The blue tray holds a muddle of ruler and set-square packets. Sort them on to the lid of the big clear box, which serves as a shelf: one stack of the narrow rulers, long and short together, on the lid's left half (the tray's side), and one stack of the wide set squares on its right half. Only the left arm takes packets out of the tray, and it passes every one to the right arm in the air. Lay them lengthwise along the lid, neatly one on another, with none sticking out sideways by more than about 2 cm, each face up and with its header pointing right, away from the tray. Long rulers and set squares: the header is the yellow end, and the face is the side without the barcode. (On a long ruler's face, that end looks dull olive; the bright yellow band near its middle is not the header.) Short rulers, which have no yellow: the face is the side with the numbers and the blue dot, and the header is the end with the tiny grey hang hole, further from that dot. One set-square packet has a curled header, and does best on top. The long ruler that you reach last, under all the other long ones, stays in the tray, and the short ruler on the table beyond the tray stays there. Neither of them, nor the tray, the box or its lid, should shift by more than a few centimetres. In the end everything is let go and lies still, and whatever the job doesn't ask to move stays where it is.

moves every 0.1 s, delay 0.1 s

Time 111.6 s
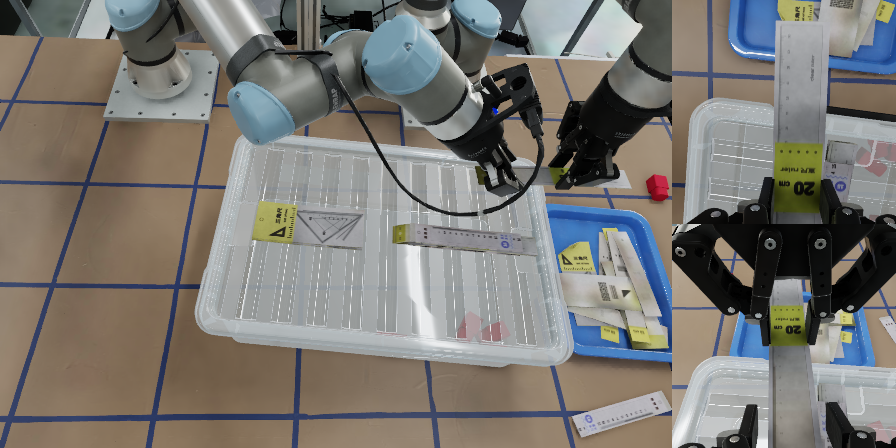C561 R579634347571570503503501400036 L597634347499600500503500400034

R500500500500500500487
R500500500500500500488
R500500501500500500489
R500500501500500500465 L500500500500500500522
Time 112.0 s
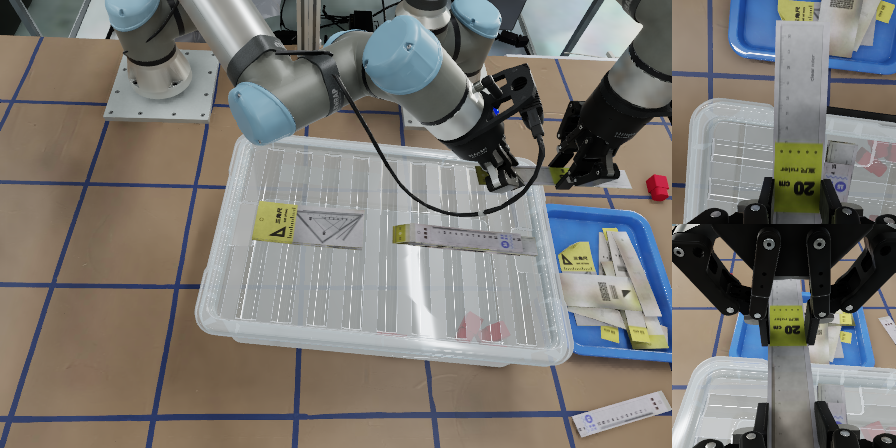C561 R579634347571570502503501400035 L597634347499600500503500400034

R500500501500500500466 L500500500500500500522
R500500501500500500466 L500499500500500500522
L500498500500500500522
R499500500 L502491500500500500516
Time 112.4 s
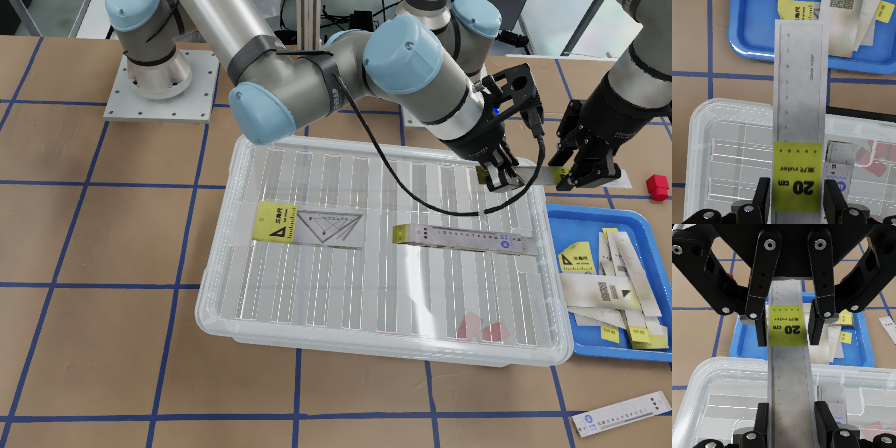C561 R579634347571570502503501400034 L597634347499600500503500400055

R498501499500501501490 L504485499
R489507495500505504490 L520479495
R479513491500510506490 L536476491
R466521486500510506490 L555485486500501499532
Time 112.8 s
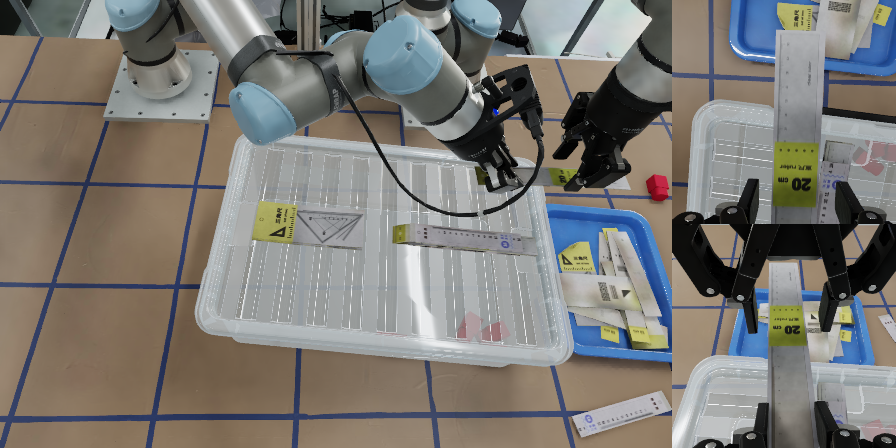C561 R577636346569572500499501400034 L601629346499600499503500400056

R455527481500509505490 L569495482501501499531
R446532478500506503490 L579516479501500499531
R442535476500504502490 L584534478501500499531
R441536476 L587548477500500499520
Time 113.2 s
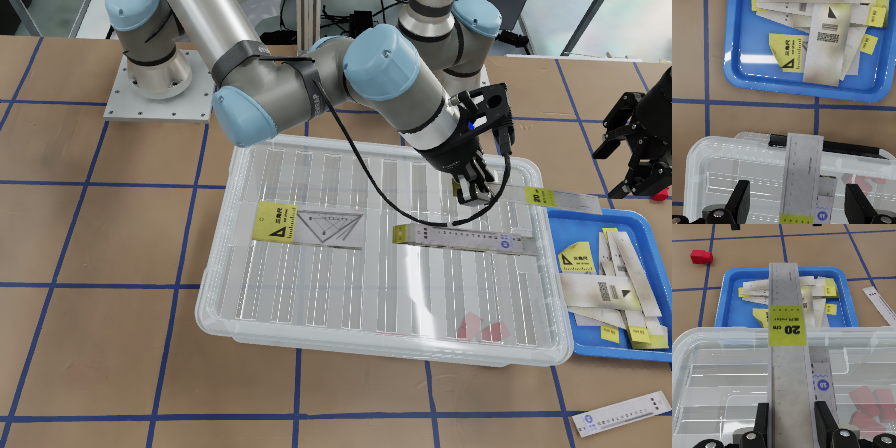C561 R567642342567574497494501400034 L616630342500600500502500400082

R441536476 L587558477500500500505
R452529480 L576563480
R462522485 L564566484
R475513490 L544555490
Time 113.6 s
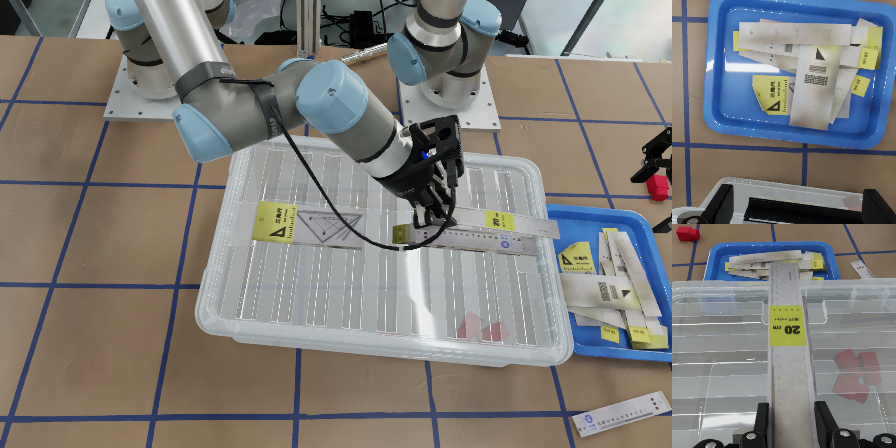C561 R554651337566575496493501400034 L635644336500600500502500400087

R485507494 L528545494
R492502496 L515530497
R496500498 L507518499
R498498499 L503510500
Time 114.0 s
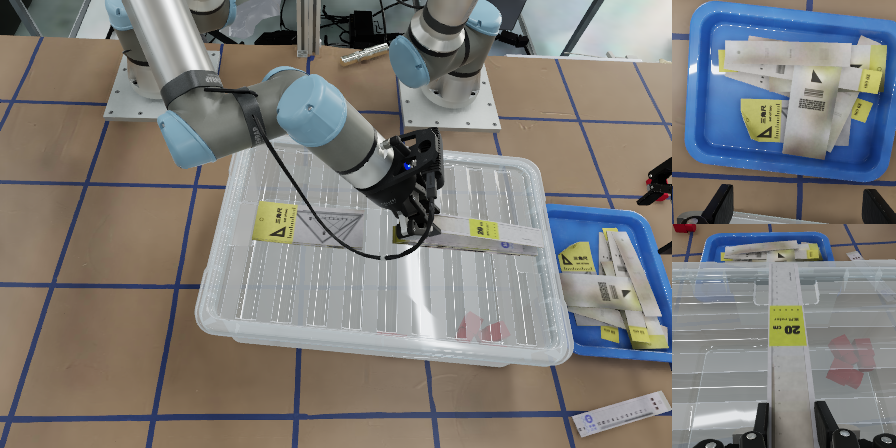C561 R551653335566575496493501400034 L642654335500600500502500400087

R498498499 L501505501
R499498499 L501503501
R499498499 L500502501
hold
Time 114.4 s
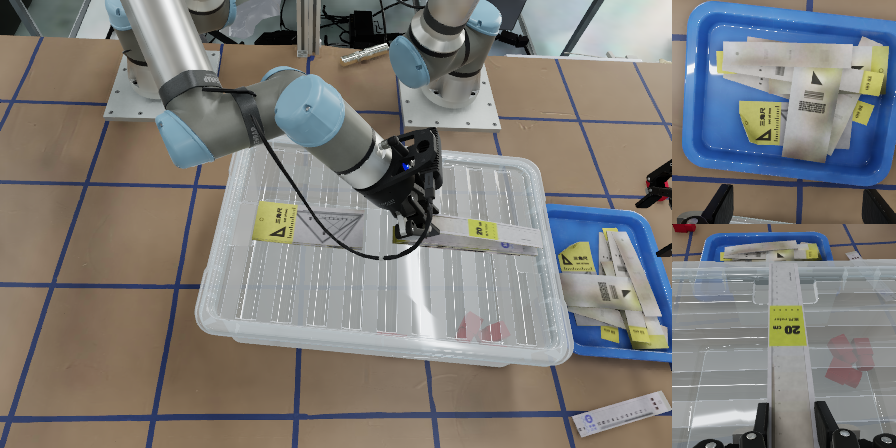C561 R551653335566575496492501400034 L642654335500600500502500400087

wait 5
R501502500 L505501501500504499500
R501503500 L510503502500508499500
R501506500 L526515505499526499464
R501510500 L540527508499542499464
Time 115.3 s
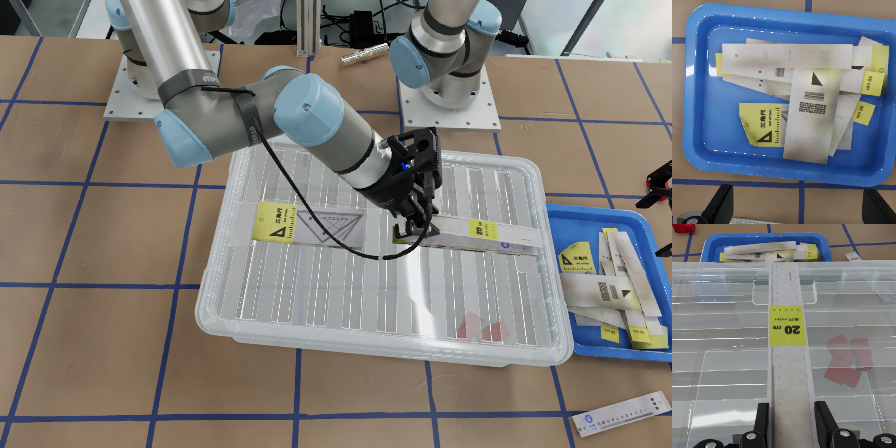C561 R551652335566575496492501400034 L644655335500600500498500400087

R501513500 L553544511498559499464
R500516501 L561556512498570499490
R500515501 L564565513498577498475
R500513501 L566571514498581497490
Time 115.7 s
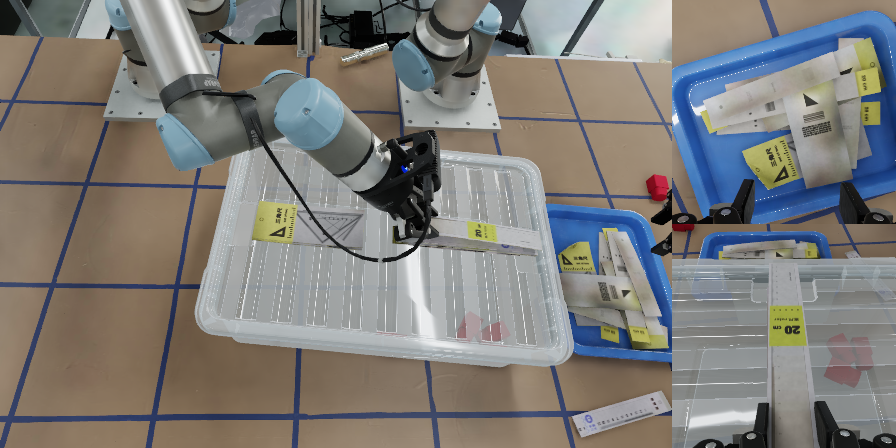C561 R551655335567575495492501400034 L658668338500600498444499417051

R500510501 L556575512498584497500
R500508501 L546577510499585496500
R500506501500499500522 L532574508499575496500
R500506501500499500522 L520571505499565497500
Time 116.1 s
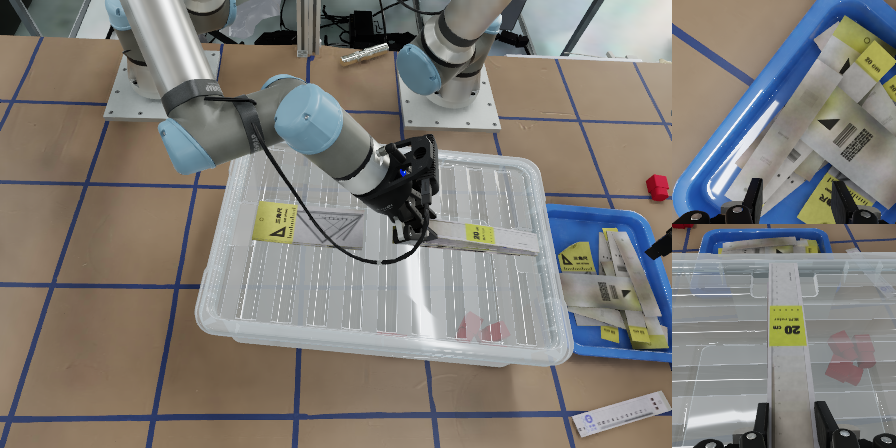C561 R551656335567575495492501400034 L669682340501600496409500459051

R501505501500499500522 L511555503499546498500
R500504500500500500522 L505539502500529499500
R500504500500500500521 L502523501500515499500
R500503500500500500507 L501512501500507499500
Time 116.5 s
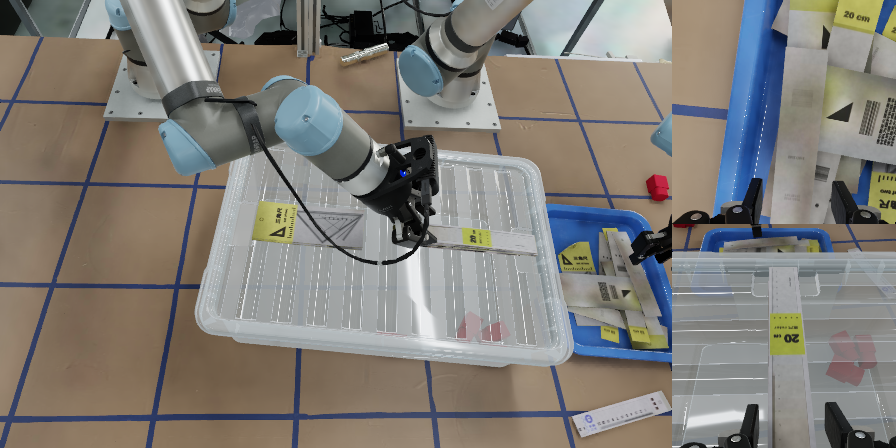C561 R551657335567574496493500400056 L671695341501600495400501495051

R500503500 L501506500500503500500
R500502500 L501503500
hold
hold
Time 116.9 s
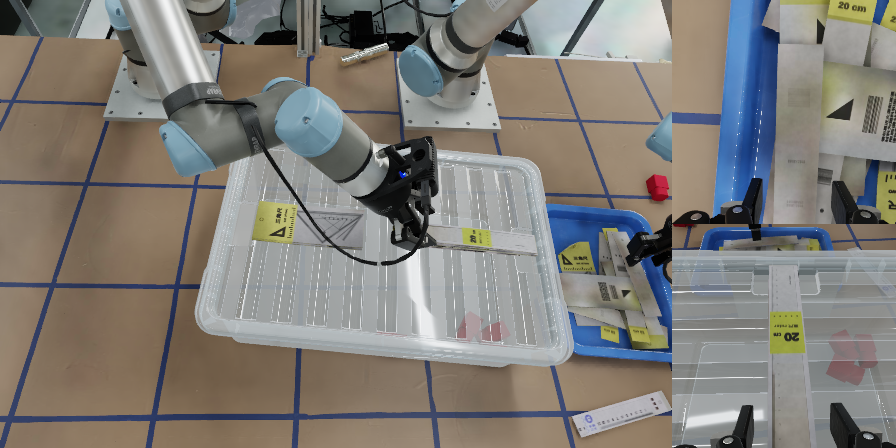C561 R551658335567574496493500400056 L671696341501600496400501498051

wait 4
R500498500 L500501500
R500496500 L500503500
R500489500 L500508500
R500481500 L500512500499500499500
R496473500 L500515500
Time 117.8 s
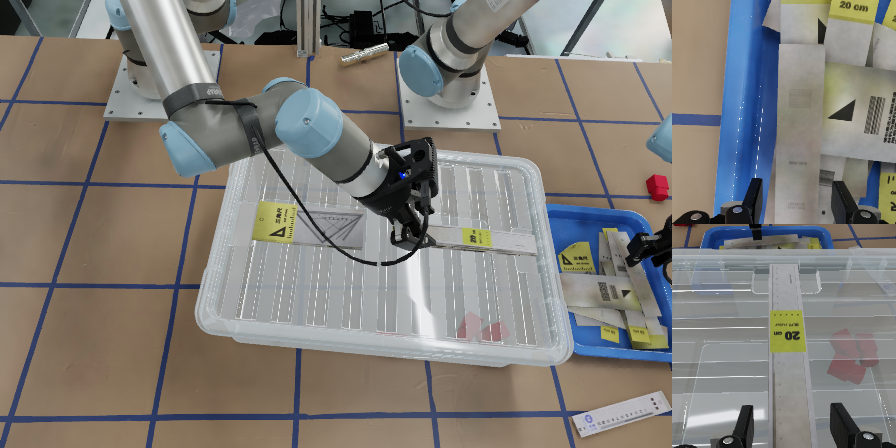C561 R551656335566575496493501400056 L672698341501600495400501498051

R492468500 L499518500
R488465501 L499516500
R485464501 L499514500
R483464501 L499510500
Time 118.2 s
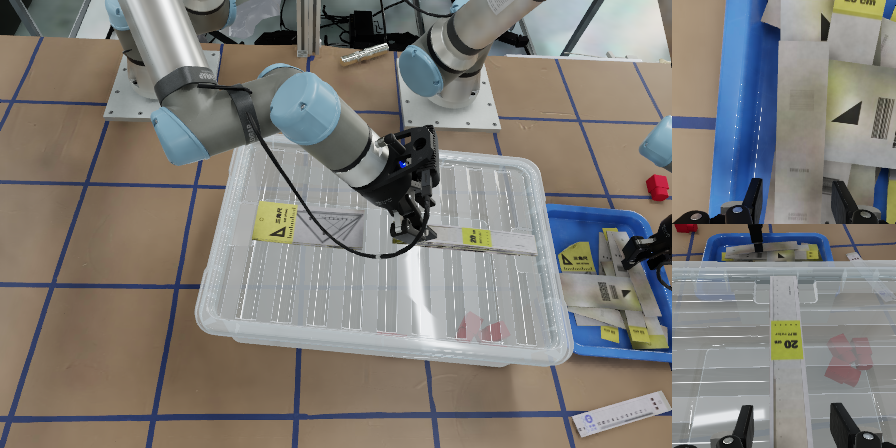C561 R548649335566575496493501400056 L672701341502600495400502498051

R482465501 L499506500
R484471501 L499503500500500500472
R487477501 L499502500500500500472
R491484500 L499501500500500500472
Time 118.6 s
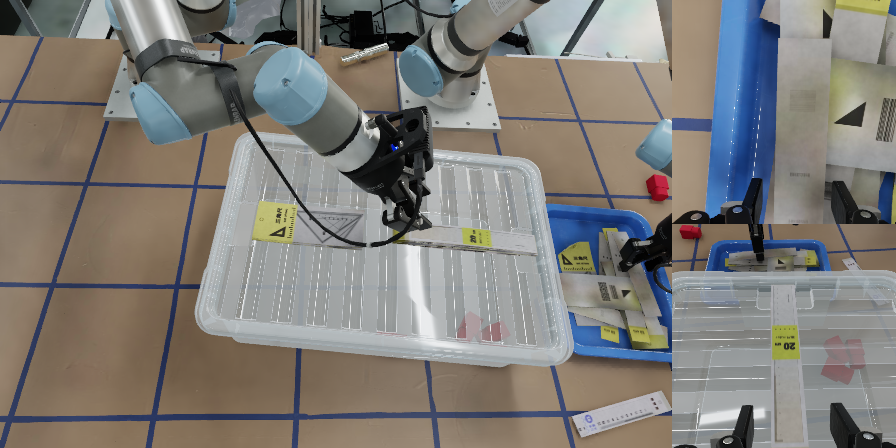C561 R544642336566575496493501400056 L672702340502600495400502498045

R494490500
R497493500 L499501501500500500483
R498495500 L499501501500500500489
R499497500 L500500500500500500489
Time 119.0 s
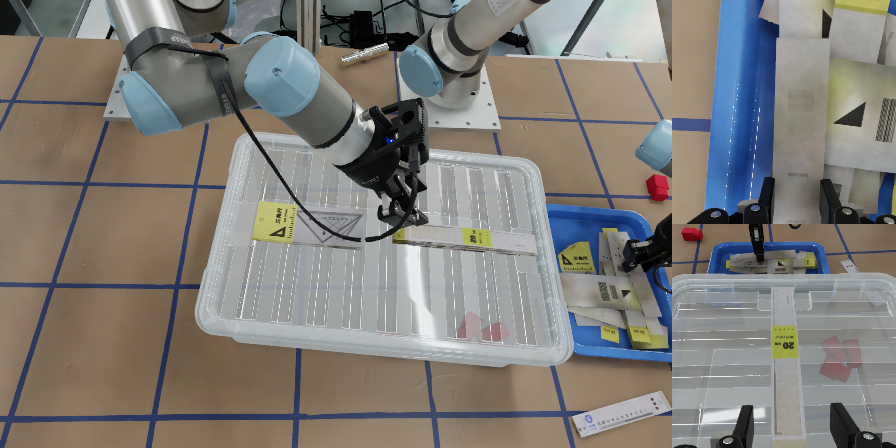C561 R543641336567575496493501400056 L672703341502600495400502498034

R500497500 L500500500500500500489
R500498500
hold
hold
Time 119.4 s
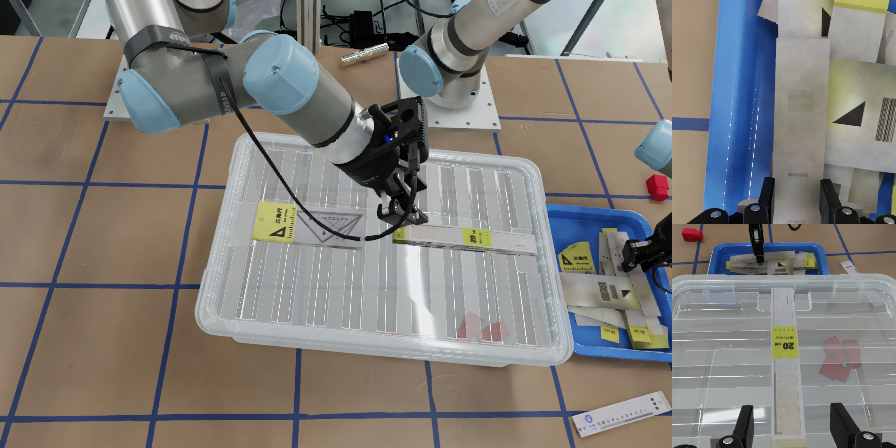C561 R543640336567574496493500400056 L672703341502600495400502498034

hold
R500495500 L500497500
R500491500 L500494500
R501471500 L500477500
R501454500 L501461500
R503436501503504499500 L500436499500499501490
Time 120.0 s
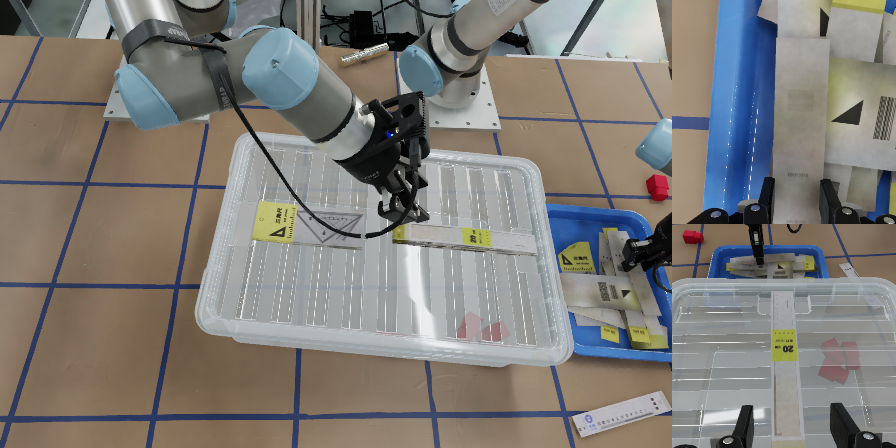C561 R543636336567574496493500400056 L671700341502600495400502498034

R505424502506507499500 L500417500500498501490
R510416505515516497500 L490401500501489509490
R514412507523523495500 L480392502501479517490
R518412509535534492500 L456386504505465529490
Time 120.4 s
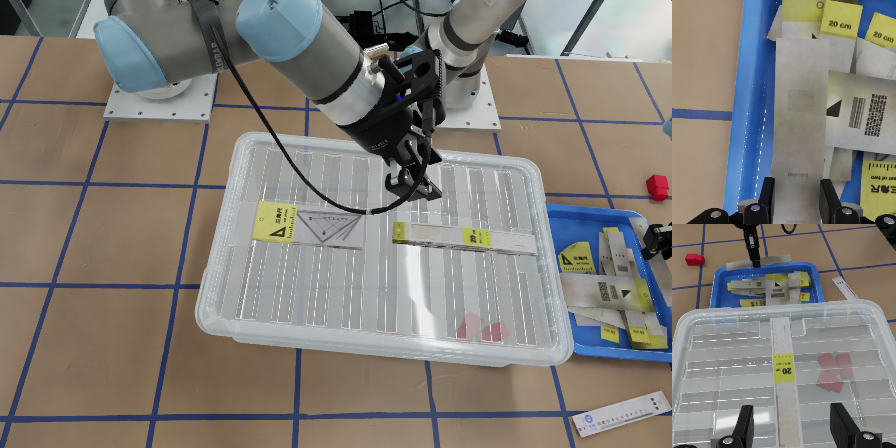C561 R545615336568573496482511402056 L670677340495600495401495490034

R521413510545543489500 L434383506508453539490
R523428511554550488500 L413381508516445546490
R524443512560554487500 L398379509522440551490
R525463512565555487500 L389379509531440553490
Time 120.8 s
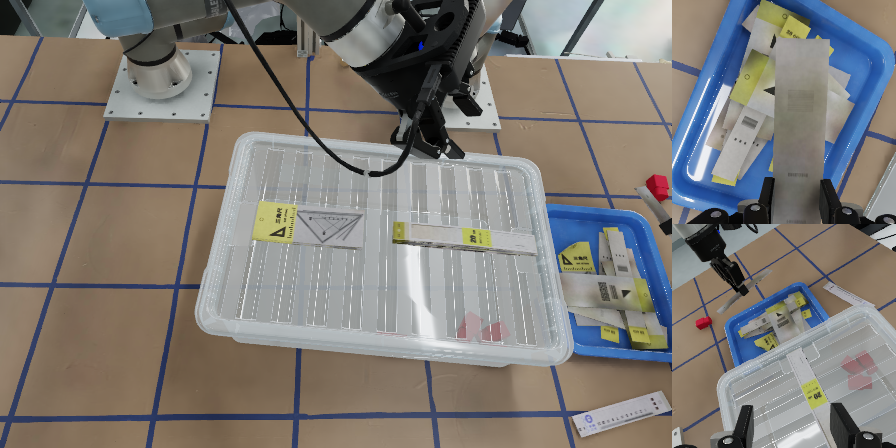C561 R550598338573569497454545423056 L654654342466594496417468455034

R526478512568556487500 L385379509538442555490
R527488512572556487500 L383391509545447554490
R527495512575556487500 L383402509551451554490
R528501512579555487500 L384427509551460550490
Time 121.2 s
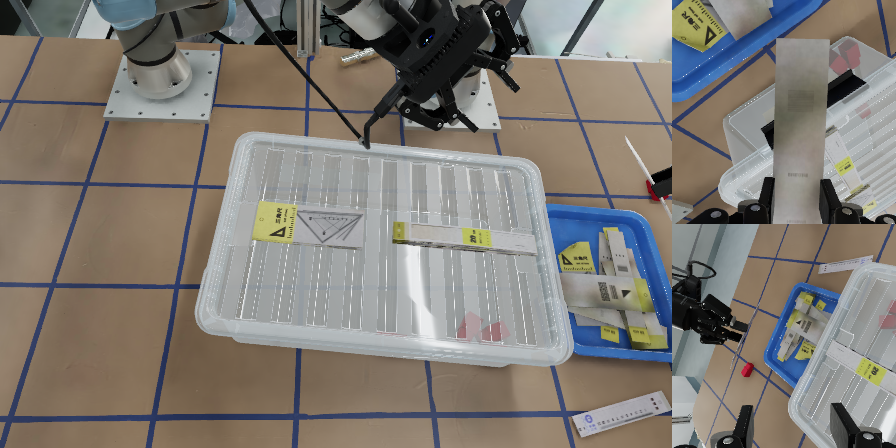C561 R555592341578562498439576477056 L626627344429570497466462414034

R529502512583555487500 L385448508550468545490
R530503513587555487500 L394468507538478534490
R530503513590555487500 L402481507528486524490
R530503513592552488500 L424490506517492514490
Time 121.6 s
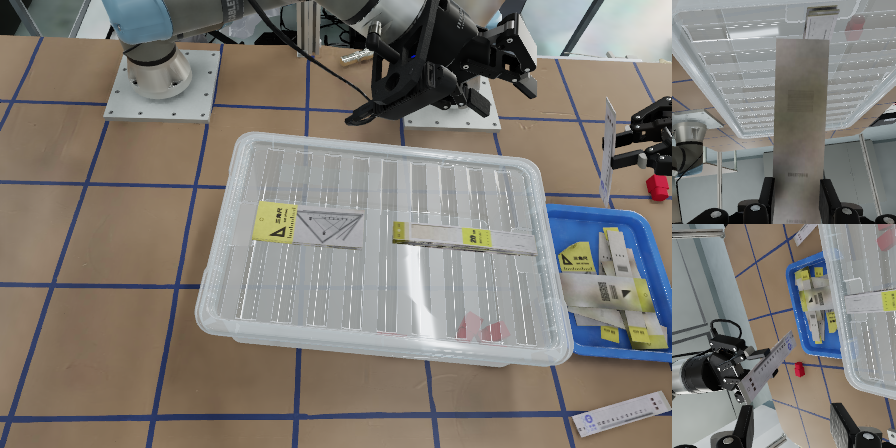C561 R561591343584554500453574548056 L596615346408540498500494400034

R530503513593551488500 L443495505509496508490
R527503512586545489500 L464498504505498504490
R525503511580540490500 L479499502
R520503509566532492500 L489499502
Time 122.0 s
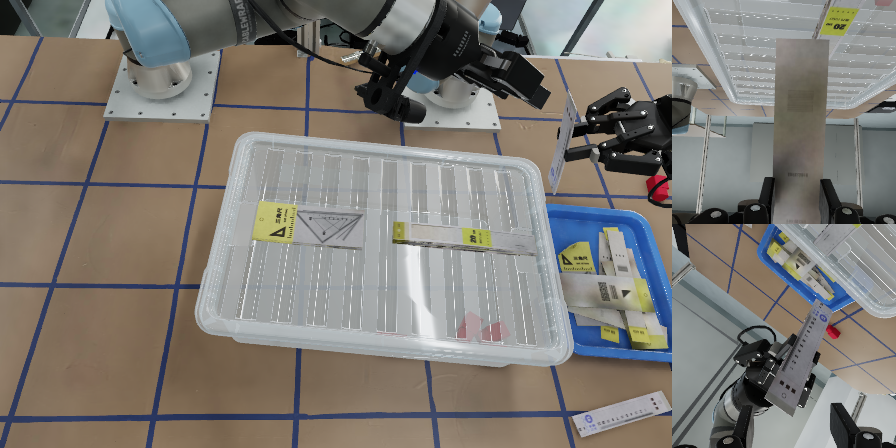C561 R566591345588547501480536591056 L586614347406535498503500400034

R516504507552524494500 L495499501
R511504505536516496500 L497499501
R507504503521509498500
R504504502511505499500
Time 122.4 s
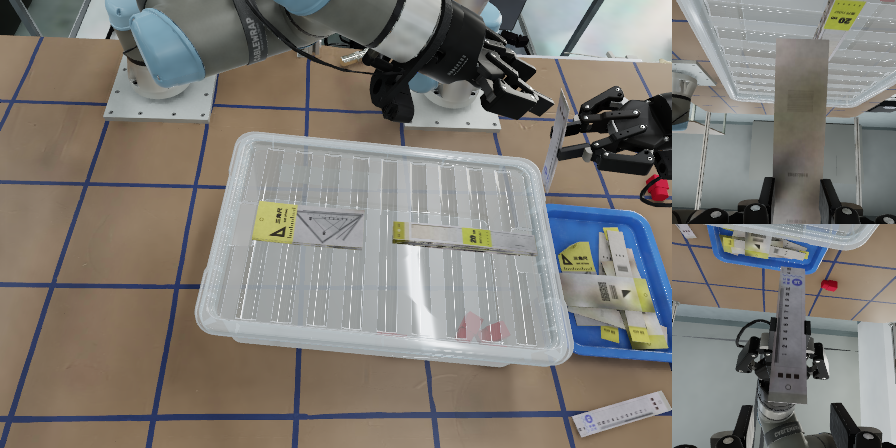C561 R569591346590543502496505600056 L585614347406535498503501400034

R503504501505502500500
R502504501
R502504500
R501504500
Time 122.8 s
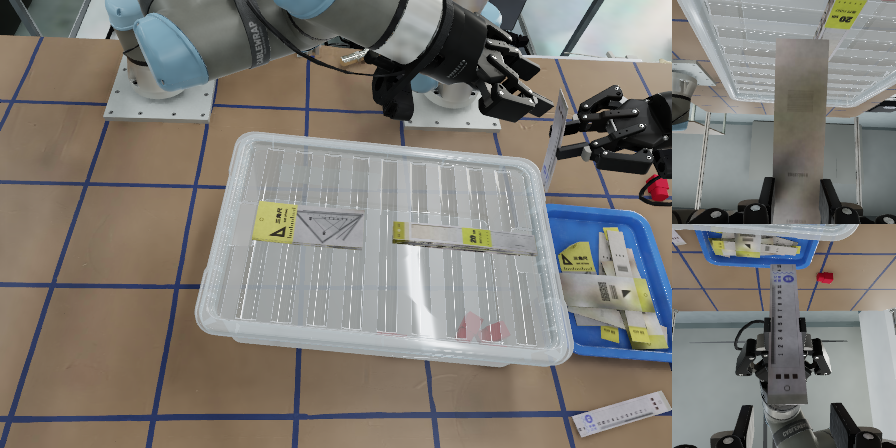C561 R569591347591542502498500600056 L584613347406535498503501400034

R500502500
hold
hold
hold
